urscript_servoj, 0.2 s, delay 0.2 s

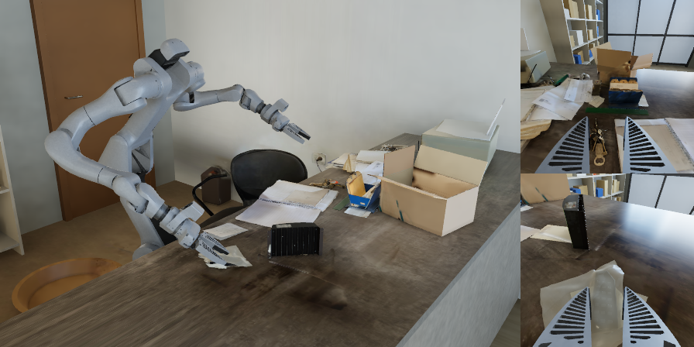R joints -110 -33 26 -128 32 -23 13, 367 -347 29, 76 20 -62, 27 -96 1, 56. L joints 106 31 -57 -136 -51 39 -19, 421 457 230, 87 -12 -47, -14 -99 0, 60. Camera 987 -1664 856, -33 88 -34, 94 35 0
servoj([-1.9188, -0.5805, 0.4561, -2.2412, 0.5598, -0.3966, 0.2217]) # right
rq_move(135) # right
servoj([1.8427, 0.5392, -0.9957, -2.3817, -0.8906, 0.6802, -0.3400]) # left
rq_move(128) # left

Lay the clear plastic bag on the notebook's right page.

servoj([-1.9350, -0.5791, 0.4869, -2.2771, 0.5781, -0.4222, 0.2208]) # right
rq_move(145) # right
rq_move(127) # left
